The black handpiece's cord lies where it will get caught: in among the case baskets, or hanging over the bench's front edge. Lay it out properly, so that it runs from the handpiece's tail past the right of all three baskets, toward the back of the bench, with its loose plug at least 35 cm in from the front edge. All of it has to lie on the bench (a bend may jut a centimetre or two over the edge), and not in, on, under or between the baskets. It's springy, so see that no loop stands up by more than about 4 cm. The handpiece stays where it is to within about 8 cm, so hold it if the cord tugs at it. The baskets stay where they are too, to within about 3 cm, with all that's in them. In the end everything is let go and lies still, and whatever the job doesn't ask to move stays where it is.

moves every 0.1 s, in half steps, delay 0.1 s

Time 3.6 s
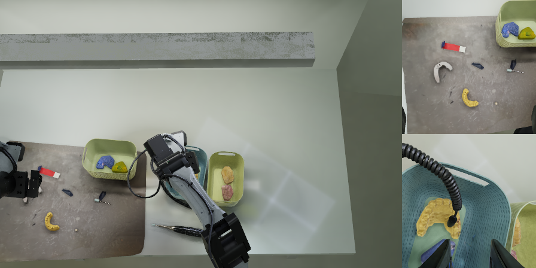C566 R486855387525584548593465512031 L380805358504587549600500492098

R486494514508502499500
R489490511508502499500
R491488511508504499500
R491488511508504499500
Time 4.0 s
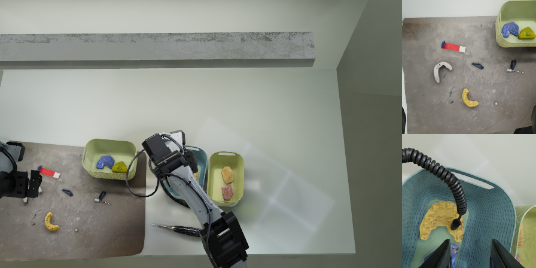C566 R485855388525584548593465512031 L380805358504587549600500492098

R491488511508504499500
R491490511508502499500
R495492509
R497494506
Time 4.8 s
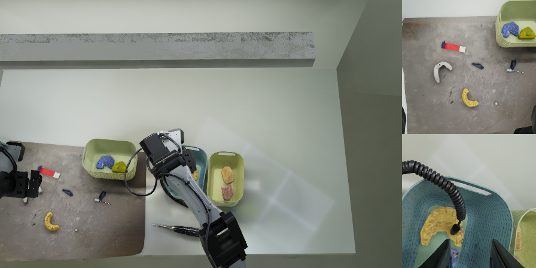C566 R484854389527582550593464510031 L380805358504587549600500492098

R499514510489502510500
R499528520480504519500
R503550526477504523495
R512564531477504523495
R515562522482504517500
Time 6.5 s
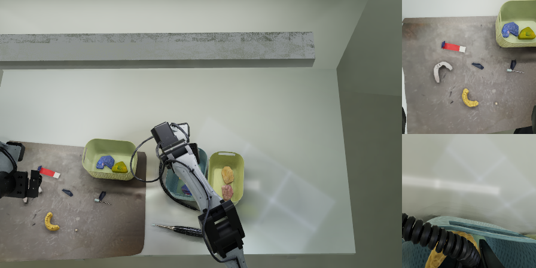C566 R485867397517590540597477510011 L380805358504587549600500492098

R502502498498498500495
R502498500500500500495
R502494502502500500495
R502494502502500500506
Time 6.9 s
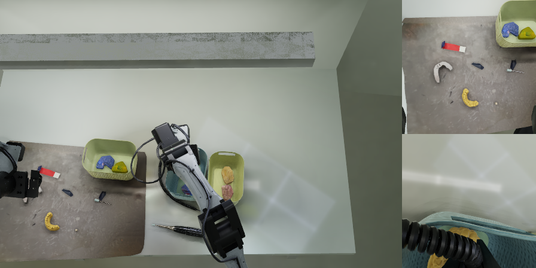C566 R484868396517591539597477511010 L380805358504587549600500492098

R502494502
R500472498504498499500
R497450494506494501500
R494420489508488501500
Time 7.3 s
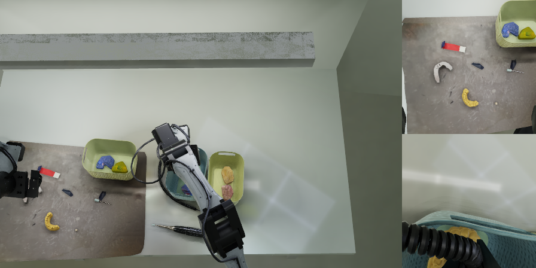C566 R485869396517591538597477512010 L380805358504587549600500492098

R490390483512484502500
R484360484517482506500
R481346480519480506500
R477346479519478508500
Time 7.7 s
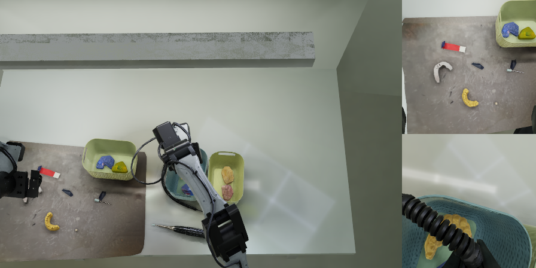C566 R486858394516590540595476517010 L380805358504587549600500492098

R469344482521476507500
R465340480521476509500
R463336479522474511500
R470372486520480512500
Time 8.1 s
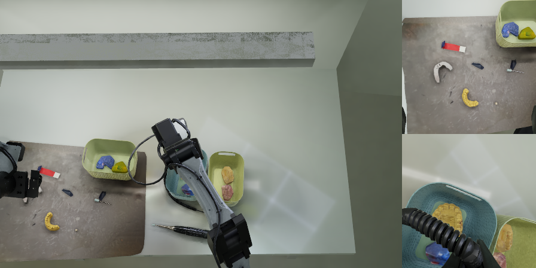C566 R485841390512589545593475525010 L380805358504587549600500492098

R475410491517488510500
R481442490511492509500
R481454492509494507500
R481454490509494507500
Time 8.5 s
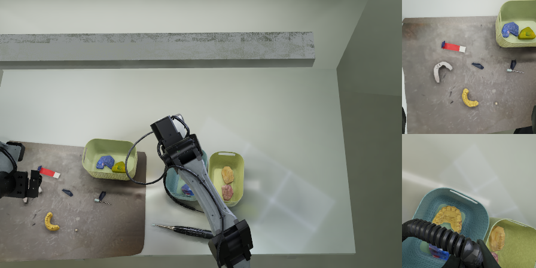C566 R484833390508587549592475529010 L380805358504587549600500492098

R481454492509496507500
R483458492509496507500
R491466495507498505500
R498478498
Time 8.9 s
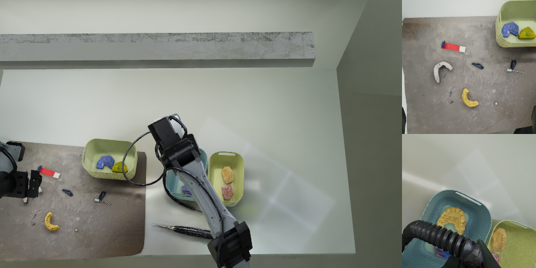C566 R482829389505586551592476531010 L380805358504587549600500492098

R500490500
hold
R502504500
R502504500
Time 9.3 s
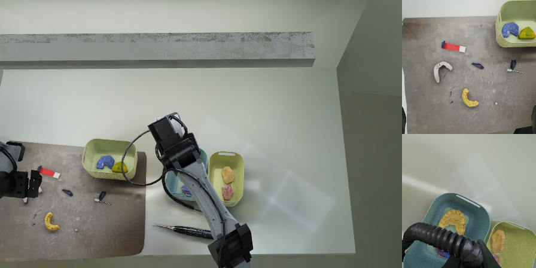C566 R482827389504585552592477530010 L380805358504587549600500492098

R500504500
R500504500
R500504500
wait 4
R502476484507496491500
R503448465514490480500
R511416446520484469500
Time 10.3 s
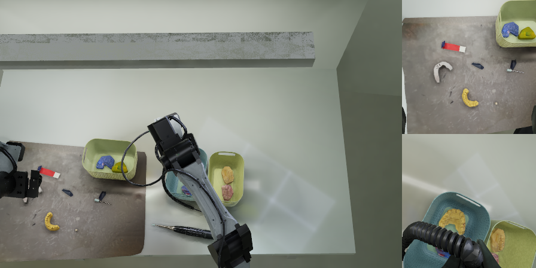C566 R481826388505585553592475531010 L380805358504587549600500492098

R522396437525482460500
R534392439526484454500
R543400444524484450500
R548404449523484448500
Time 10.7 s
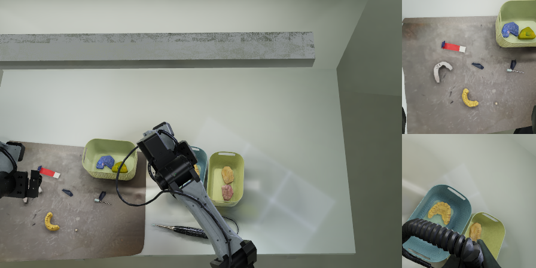C566 R482808375512575565581455538010 L380805358504587549600500492098

R550400453525484448500
R560392452525484448500
R568390451523484446500
R581400455521482447500
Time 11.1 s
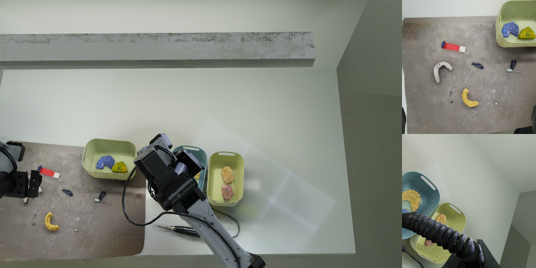C566 R489792365520564574563434540010 L380805358504587549600500492098

R587406458519480447500
R597438469510480450500
R599470483502482455500
R593498498494486458500
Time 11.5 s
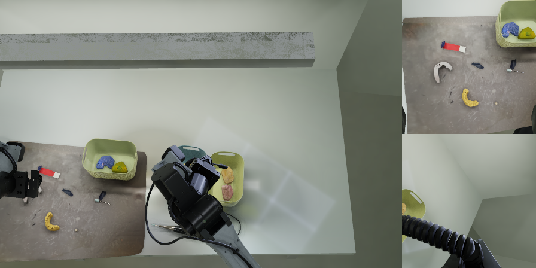C566 R501779359520552583548421538010 L380805358504587549600500492098

R588516507487488461500
R580526512481488466500
R578528512480488472500
R577528514479488477500
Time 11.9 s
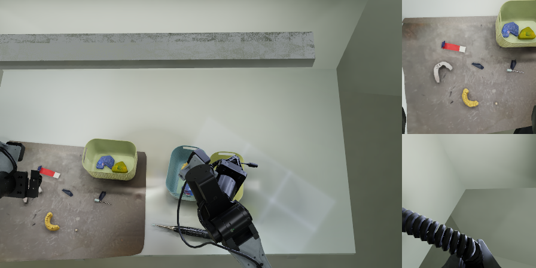C566 R520777358526550582533415541010 L380805358504587549600500492098

R577526514479488479500
R575526516477490479500
R573528517477490481500
R573528519478490483500
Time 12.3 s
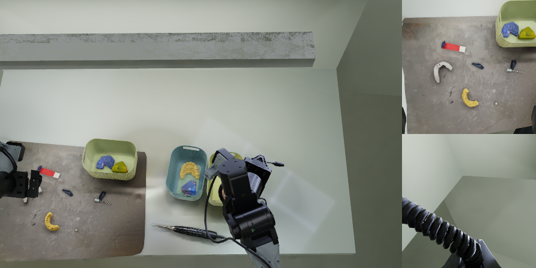C566 R535777359530554578525416548010 L380805358504587549600500492098

R573524519478490485500
R573522521480488485500
R574518523480488485500
R574518527480490486500
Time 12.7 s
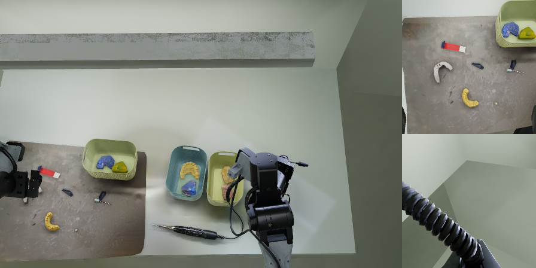C566 R548779359534558574520419555010 L380805358504587549600500492098

R575518532480490486500
R577526534478490487500
R577528534478490489500
R577528534478492489500
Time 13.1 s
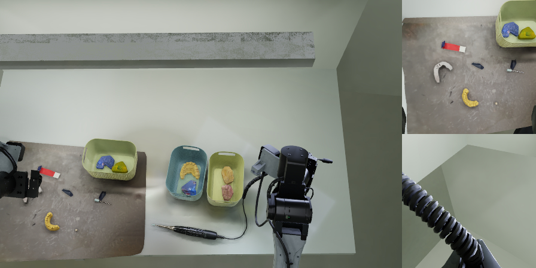C566 R564778362538561569513422561010 L380805358504587549600500492098

R579528536479492491500
R579528536479492491500
R582532540481492492500
R580532544483494494500
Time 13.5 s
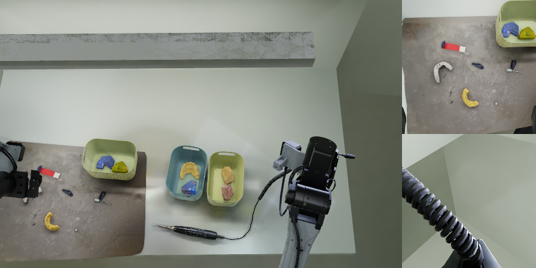C566 R577779365542564565509426567010 L380805358504587549600500492098

R579534546485494496500
R572546555488494500500
R567556562490492503500
R559560567495492505500
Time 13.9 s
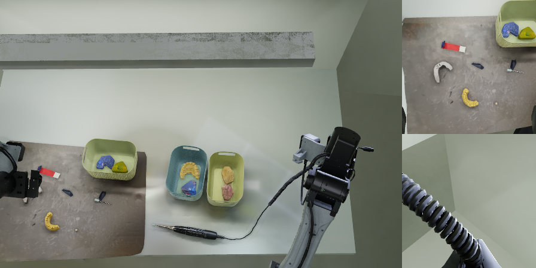C566 R588782370543565563506429570010 L380805358504587549600500492098

R554566572497494506500
R547572568499494506500
R545578567497494508500
R545594563493494511500
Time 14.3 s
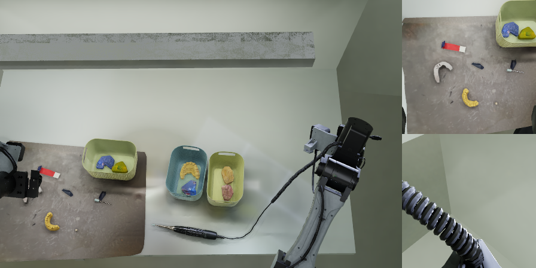C566 R595787380541563565505427568010 L380805358504587549600500492098

R543608567492496513500
R541614567492496513500
R539618563492496513500
R538618561492496513500
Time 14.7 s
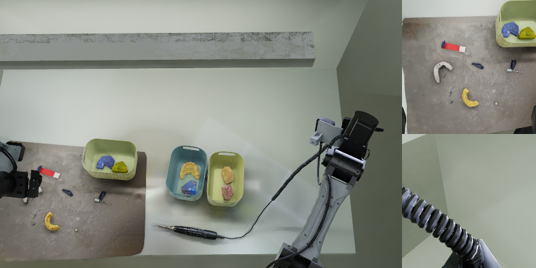C566 R601797391538563568505426567010 L380805358504587549600500492098

R536618558492496513500
R534622558492496513500
R534624556492498515500
R531626554492498515500
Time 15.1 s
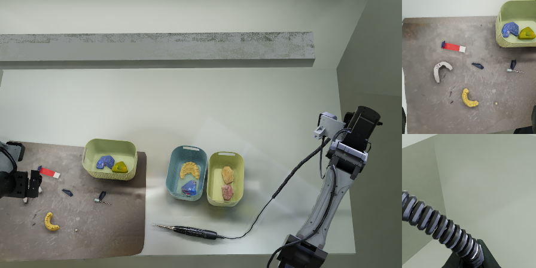C566 R605807401535563569505425566010 L380805358504587549600500492098

R531626552492498515500
R529626553492498515500
R527624551492500515500
R525618551496500513500
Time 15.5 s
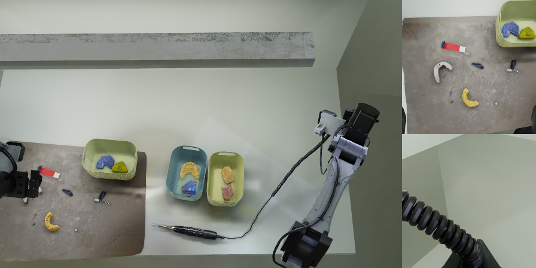C566 R608820408532566568506427568010 L380805358504587549600500492098

R523606549498500512500
R516602546498500512500
R506606548495498511500
R496610547495496509500
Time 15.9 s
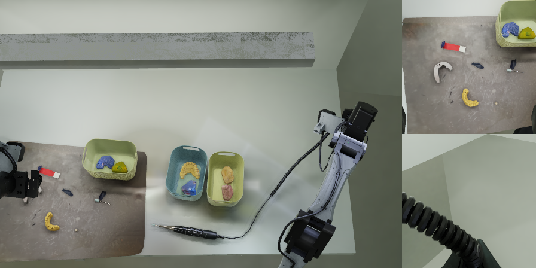C566 R611834415529568567507428569010 L380805358504587549600500492098

R492610545493494509500
R474610548491490507500
R462610549491486505500
R458608546490486503500
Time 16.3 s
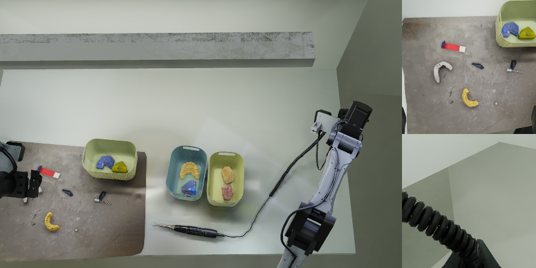C566 R609845421527570566507430571010 L380805358504587549600500492098

R453604543490482501500
R451604539490482501500
R450604535488480500500
R444604532486480500500
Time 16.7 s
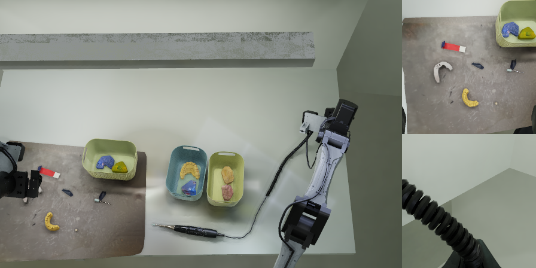C566 R601857428521572565500433574010 L380805358504587549600500492098

R439604530486478500500
R441600526488480500500
R456584518490484499500
R463578511490486499500
